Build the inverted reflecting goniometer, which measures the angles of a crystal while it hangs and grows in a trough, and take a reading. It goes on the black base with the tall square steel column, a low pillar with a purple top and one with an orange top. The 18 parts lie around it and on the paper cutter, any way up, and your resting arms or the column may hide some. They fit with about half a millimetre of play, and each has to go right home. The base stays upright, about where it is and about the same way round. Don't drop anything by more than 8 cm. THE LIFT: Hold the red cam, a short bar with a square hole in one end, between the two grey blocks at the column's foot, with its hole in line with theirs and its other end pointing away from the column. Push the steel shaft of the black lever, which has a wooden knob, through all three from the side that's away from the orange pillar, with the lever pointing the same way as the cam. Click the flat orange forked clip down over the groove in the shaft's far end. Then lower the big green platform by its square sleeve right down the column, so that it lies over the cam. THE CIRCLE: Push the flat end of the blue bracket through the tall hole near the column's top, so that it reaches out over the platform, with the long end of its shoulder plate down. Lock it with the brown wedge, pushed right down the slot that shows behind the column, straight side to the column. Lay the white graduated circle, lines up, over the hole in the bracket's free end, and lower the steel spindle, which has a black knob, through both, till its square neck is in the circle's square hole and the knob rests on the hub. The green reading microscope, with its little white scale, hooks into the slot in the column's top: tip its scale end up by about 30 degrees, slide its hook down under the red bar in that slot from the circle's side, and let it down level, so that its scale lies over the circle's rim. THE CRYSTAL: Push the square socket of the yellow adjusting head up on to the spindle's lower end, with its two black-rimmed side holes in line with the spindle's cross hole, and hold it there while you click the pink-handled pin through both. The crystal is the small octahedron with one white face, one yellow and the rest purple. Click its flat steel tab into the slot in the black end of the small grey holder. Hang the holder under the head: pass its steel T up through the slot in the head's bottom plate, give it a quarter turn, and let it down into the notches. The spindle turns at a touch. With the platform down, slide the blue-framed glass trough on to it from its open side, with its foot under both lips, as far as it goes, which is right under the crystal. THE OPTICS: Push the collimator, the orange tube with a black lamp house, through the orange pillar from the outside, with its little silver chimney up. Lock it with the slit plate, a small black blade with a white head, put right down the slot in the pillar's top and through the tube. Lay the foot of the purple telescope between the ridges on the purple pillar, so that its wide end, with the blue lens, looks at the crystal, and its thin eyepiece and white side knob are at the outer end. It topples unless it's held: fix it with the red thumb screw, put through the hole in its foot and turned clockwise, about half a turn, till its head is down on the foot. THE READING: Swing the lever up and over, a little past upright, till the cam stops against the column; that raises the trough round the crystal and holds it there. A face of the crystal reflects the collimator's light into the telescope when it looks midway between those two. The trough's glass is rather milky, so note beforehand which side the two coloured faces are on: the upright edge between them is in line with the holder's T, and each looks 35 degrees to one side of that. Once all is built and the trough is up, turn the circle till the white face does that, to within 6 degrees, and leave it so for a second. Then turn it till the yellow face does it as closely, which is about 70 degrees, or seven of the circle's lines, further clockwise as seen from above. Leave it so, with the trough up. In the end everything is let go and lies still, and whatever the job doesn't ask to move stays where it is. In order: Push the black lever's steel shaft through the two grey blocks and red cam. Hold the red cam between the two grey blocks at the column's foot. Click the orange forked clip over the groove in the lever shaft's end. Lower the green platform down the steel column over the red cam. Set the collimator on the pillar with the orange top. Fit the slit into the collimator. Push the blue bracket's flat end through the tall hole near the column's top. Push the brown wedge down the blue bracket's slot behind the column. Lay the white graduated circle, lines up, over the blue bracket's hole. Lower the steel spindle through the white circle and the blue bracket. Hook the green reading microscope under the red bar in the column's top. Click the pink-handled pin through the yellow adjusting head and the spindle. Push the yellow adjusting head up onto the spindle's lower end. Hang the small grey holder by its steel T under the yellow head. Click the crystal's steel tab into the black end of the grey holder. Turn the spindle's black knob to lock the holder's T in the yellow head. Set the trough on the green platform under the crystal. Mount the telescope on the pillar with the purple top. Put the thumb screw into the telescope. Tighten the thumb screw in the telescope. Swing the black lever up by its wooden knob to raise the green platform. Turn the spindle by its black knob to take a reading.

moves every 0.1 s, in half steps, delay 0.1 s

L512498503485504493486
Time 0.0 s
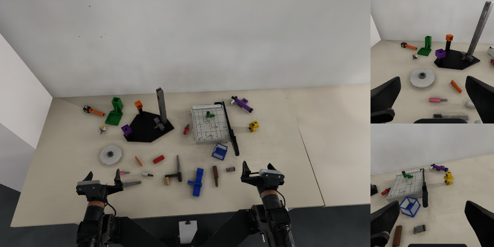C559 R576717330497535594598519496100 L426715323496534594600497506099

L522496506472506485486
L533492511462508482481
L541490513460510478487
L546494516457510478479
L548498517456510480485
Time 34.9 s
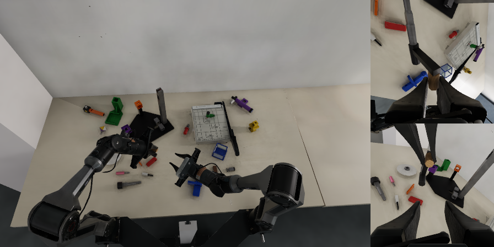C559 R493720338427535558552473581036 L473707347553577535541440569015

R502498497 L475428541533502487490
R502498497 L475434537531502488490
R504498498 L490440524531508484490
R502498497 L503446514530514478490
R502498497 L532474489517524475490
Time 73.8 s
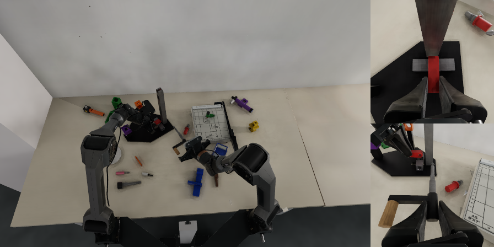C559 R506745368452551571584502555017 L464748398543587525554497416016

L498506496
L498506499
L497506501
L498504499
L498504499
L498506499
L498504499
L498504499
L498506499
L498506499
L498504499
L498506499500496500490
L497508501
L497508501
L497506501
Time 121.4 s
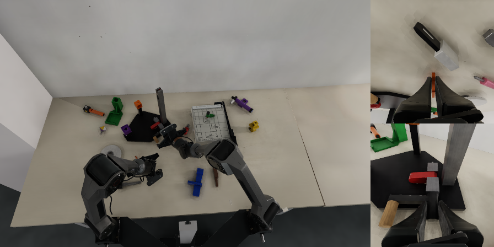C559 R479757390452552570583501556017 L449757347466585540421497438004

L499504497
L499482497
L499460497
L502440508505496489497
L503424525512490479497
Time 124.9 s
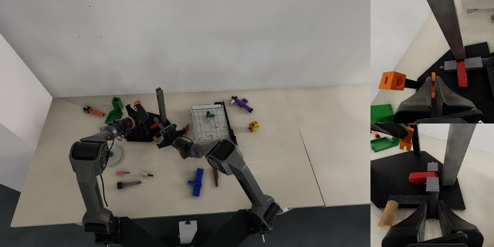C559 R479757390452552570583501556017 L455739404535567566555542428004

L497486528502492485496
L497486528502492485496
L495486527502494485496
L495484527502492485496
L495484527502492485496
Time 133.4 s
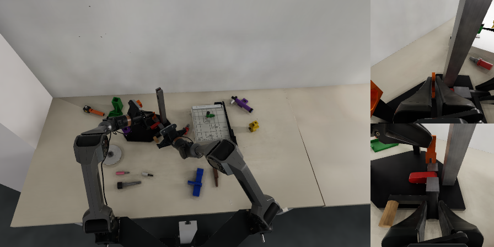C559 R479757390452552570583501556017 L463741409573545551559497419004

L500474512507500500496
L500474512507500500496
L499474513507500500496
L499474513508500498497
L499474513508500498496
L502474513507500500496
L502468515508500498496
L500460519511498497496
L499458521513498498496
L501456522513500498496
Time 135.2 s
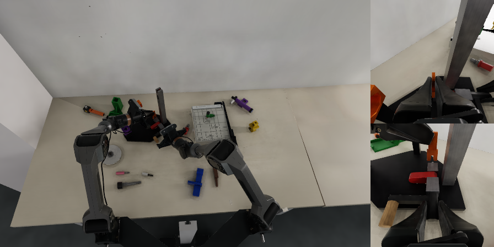C559 R479757390452552570583501556017 L463740410573545552559497419004

L498482508
L499480509
L499480509505498499496
L499478509507498500496
L499478509507498500496
L499478509505498499496
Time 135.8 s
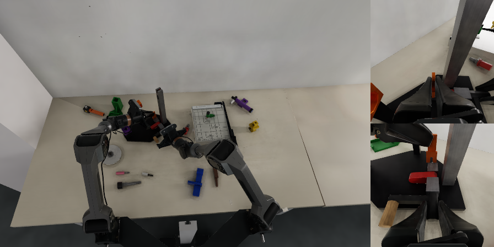C559 R479757390452552570583501556017 L463741409573545551559497419004

L498476511505498499496
L498476511507498500496
L500476512507498500496
L500476512507498500496
L497476512505498499497
L497476512507498500496
L496470514508498498496
L497464517510498499496
L497460520513498498496
L498458522513498498496
L497458520513498498496
L499460518511498497496
L499468513508498498496
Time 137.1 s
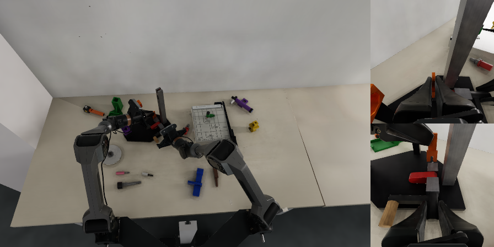C559 R479757390452552570583501556017 L463740410573545552559497419004

L500474512507498500496
L500472512508498498496
L499478509505498499496
L500482507
L500482507
L499480509
L498478511
L498478511
L498478511
L498478511
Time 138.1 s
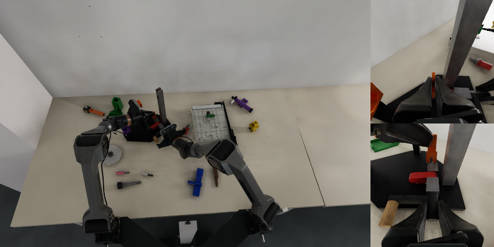C559 R479757390452552570583501556017 L463741410573545552559497419004

L499480509
L499482506
L499484506
L500484504
L500484504
L500486504
L500486504
L500486504
L500486504
L500486504
L500486504
L500488504
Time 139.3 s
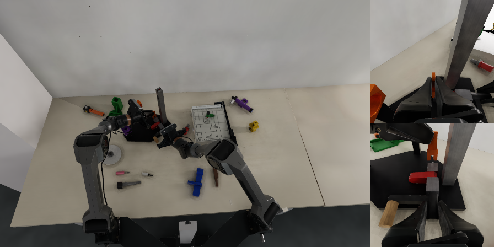C559 R479757390452552570583501556017 L463740410573544553559498420004

L500490504
L501494503
L501494503
L499496502
L499496502
L499496502
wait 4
L500502504
L497506505
L498510503
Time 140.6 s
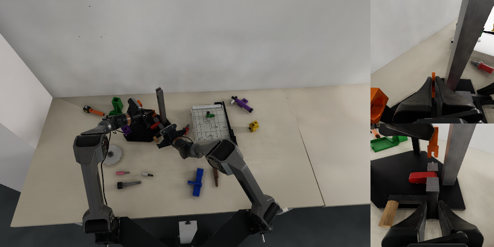C559 R479757390452552570583501556017 L463738411573543553560499420004

L499518502
L500518500
L500518500
L500514500
L500514500
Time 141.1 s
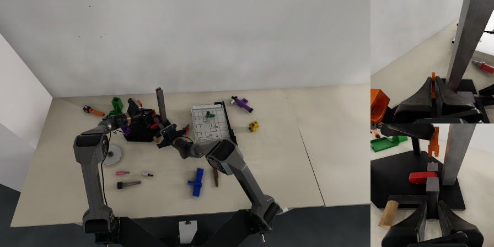C559 R479757390452552570583501556017 L463738411573543554560500420004

L501512498
L501514498
L501514498
L501514498
L499514497
L499514497
L501512498
L501508498
L501508498
L500508500
L501508498
L501508498
L501508498
L501508498
L501508498
L501508498
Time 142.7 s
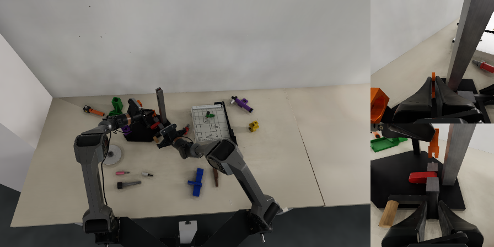C559 R479757390452552570583501556017 L463739411573543554560499420004

L500506500
hold
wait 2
L500504500
L500510500
L500514500500502500496
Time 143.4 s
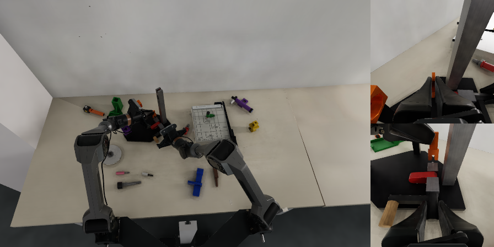C559 R479757390452552570583501556017 L463741411573543553560499420004

L500510500
L500504500
hold
hold
hold
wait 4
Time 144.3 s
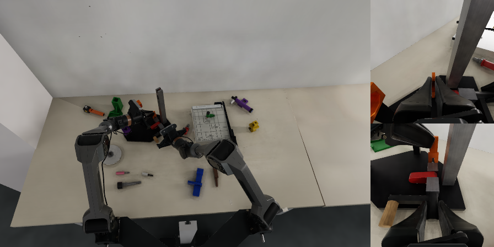C559 R479757390452552570583501556017 L463742411573543553559499419004

hold
L503502495
L505502491
L505502491
L504502493
L502500497
L502498497
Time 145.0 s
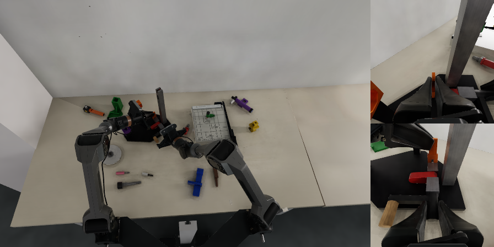C559 R479757390452552570583501556017 L463743411573543553559499419004

L502498497
L502498497
L502498497
L502498497
hold
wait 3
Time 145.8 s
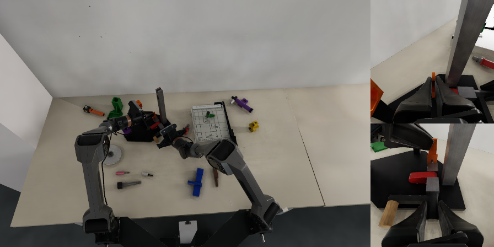C559 R479757390452552570583501556017 L463743410573543553559499419004

hold
L501504498
L502506501
L502512501
L502516501
L502516501
L500516500
L502514501
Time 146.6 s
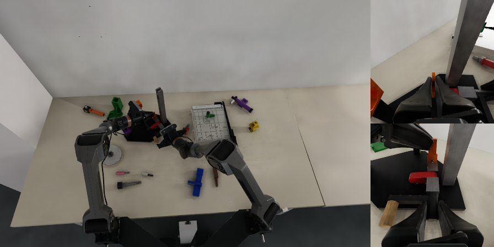C559 R479757390452552570583501556017 L463743410573543553559499419004

L502512501
L502510501
L502510501
L502510501
L502510501
L502510501
L502510501
L502508501
L502506501
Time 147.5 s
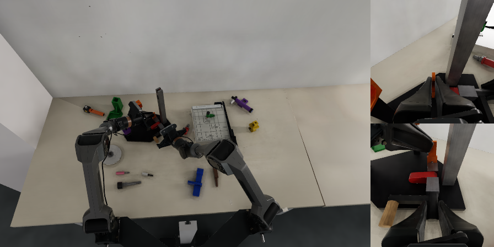C559 R479757390452552570583501556017 L463744410573543553559499420004

L500504500
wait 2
L500506500
L499512502
L499518502
L499518502
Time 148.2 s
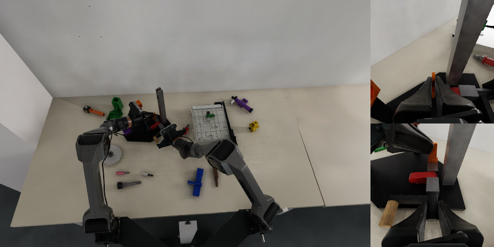C559 R479757390452552570583501556017 L463745411573542553559499419004

L499516502
L500514500
L500510500
L498506499
L498506499
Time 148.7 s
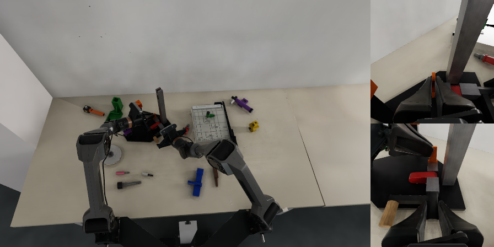C559 R479757390452552570583501556017 L463746411574542553559499419004

L498506499
L497506501
L498506499
L500506500
L498506499
L498506499
L500506500
L500506500
R500500500500500500514 L500502500
R500500500500500500514 L500500500500500500496
R500500500500500500511 L500500500500500500514
L500500500500500500514
L500500500500500500510
hold
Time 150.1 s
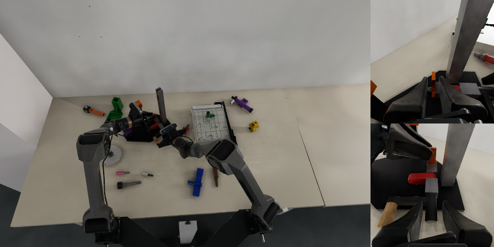C559 R479757391452552570583501556029 L463747410574543553559499419017

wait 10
R512488479 L485492491
R527476460 L469484479
R531452460503500502500 L464468478503500499500
R526432469508498507500 L464456483507500500500
R519414481512498512500 L473444495512500500507
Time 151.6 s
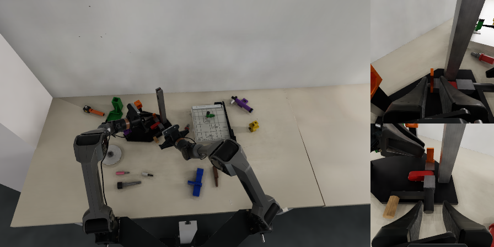C559 R483751387452551571583500556029 L460743408574542553559499419017

R517404487514498516500 L483440501512500500507
R519404488516498517500 L487444506512500500506
R522404487516498517500 L489452507510498499500
R525408490517498515500 L486456508510498499500
R520438491510498511500 L487468506508498498500
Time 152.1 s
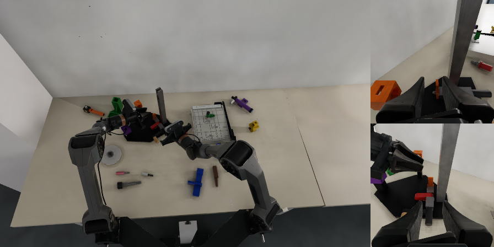C559 R484734386446538575581502558029 L458734409574538556559505419026

R519440488510498511500 L485466510508496498500
R522434483510496511500 L483460513509494496500
R528420482512496514500 L481454516512492496500
R521440485510498511500 L483464513509494496500
R527424479512498514500 L465450523513486494520
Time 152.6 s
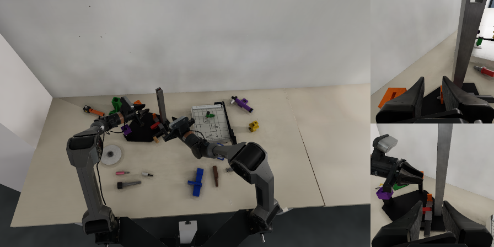C559 R487718386441526577580503560029 L456728411573533560561508421026

R535406470516496517500 L448434536517478492520
R538396465519494519500 L431436540516472489520
R536402464519494519500 L425448539513470489511
R535414462516494517500 L424462536511468490505
R525448471510496511500 L445476525508478495500
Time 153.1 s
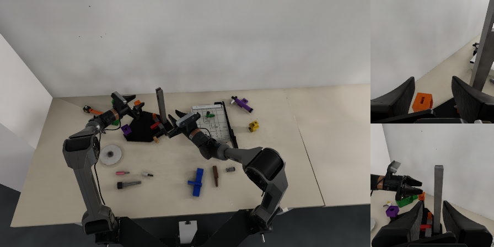C559 R492698381437509577578504563029 L446719418564523573574509433055

R526450469510494511500 L443486521506478494500
R529446464512494512500 L434494521504474493500
R534432455512492514500 L423498523503470490500
R525452466510494511500 L440504515501476494500
R516478477503496507500 L435522514499476495500
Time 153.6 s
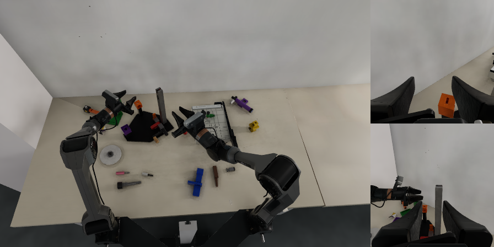C559 R496685376434496575575504566029 L436716422553516584584509446055

R510500487 L426540514497474493500
R509506489 L421548515495472492500
R508506491 L417560510494470491500
R508506491 L421566506492472493500
R508506491 L429568501494476494500
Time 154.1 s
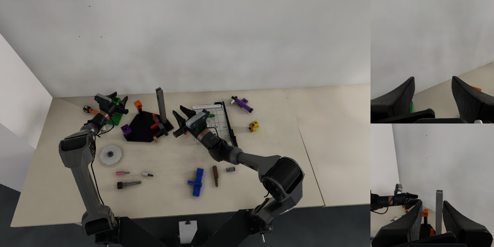C559 R496685376434496575575504567029 L423724425538515591592504461055

R508508491 L447550498495482497500
R508506491 L457542497497486498500
R507506492 L464536497497488498500
R506504494 L467536496498490496500
R504504493 L468534495498490496500
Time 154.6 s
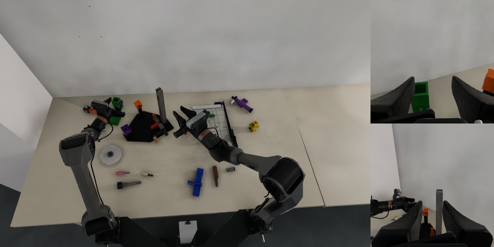C559 R496685375434496575574504567029 L416733425529517594595502470055

R504504493 L471528494498492496500
R504504493 L475522494498492499500
R504504493 L480520495498494499500
R504504493 L480520495498494499500
R504504493 L480520495498494499500
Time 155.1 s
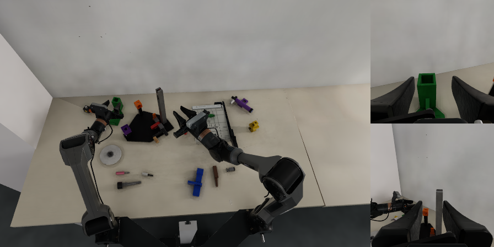C559 R497685375434496575574504567029 L413736425526518595596501474055

R503502495 L480520495498494499500
R503502495 L484516495
R503502495 L489512495
R503504495 L490508497
R503504495 L490506497
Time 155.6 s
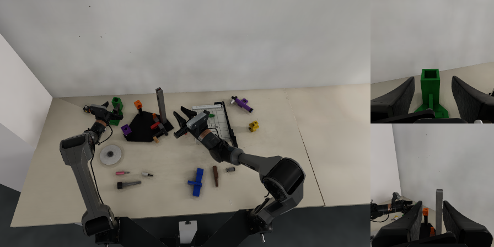C559 R497685375434496575574504567029 L411738424524519595597501476055

R502502497 L491506495
R502502497 L491506495
R502502497 L490506497
R502502497 L490506497
R502502497 L490506497
R502502497 L492506498
R502500497 L492506498
L493504496
L495502497
L495502497
